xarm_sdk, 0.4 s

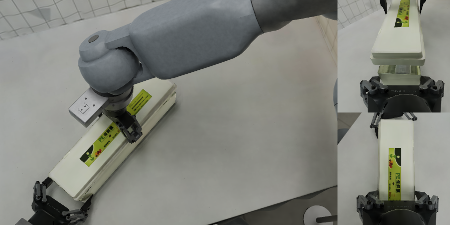R 362 81 105, -8 12 -99, 84 55 0, 90. L 283 206 24, 55 -52 -65, -75 -65 -12, 92. Camera 103 32 1021, 28 -8 -96, -28 -96 0
right.set_servo_cartesian([362.3, 80.6, 105.5, -179.9, -8.5, 123.3])
right.set_gripper_position(749)
left.set_servo_cartesian([283.1, 206.1, 24.1, -169.8, -48.5, -57.1])
left.set_gripper_position(765)

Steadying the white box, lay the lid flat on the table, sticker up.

right.set_servo_cartesian([362.9, 81.3, 111.8, -180.0, -8.6, 123.1])
right.set_gripper_position(411)
left.set_servo_cartesian([282.8, 206.1, 24.1, -169.8, -48.5, -57.0])
left.set_gripper_position(422)
